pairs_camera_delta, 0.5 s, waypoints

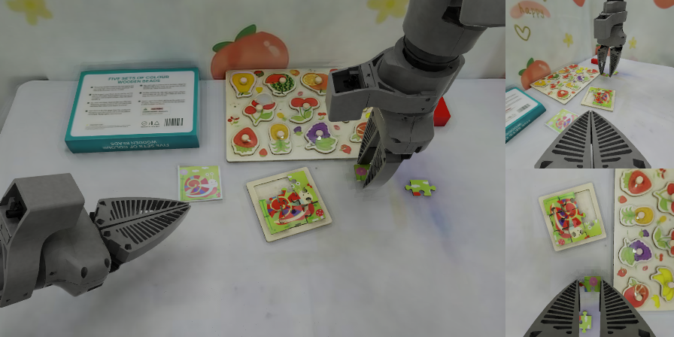R 179 4 648, -2 53 85, -4 -85 53, 36. L -94 56 538, 70 -16 70, 58 70 -43, 0. Camera 584, 3 -54 -84

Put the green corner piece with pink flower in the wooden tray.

R: position x=-157 y=+20 z=-11 rotation rx=+0.4 ry=-9.7 rz=-13.3 grip=-2 | L: position x=+0 y=+0 z=+0 rotation rx=+0.0 ry=-0.1 rz=+0.0
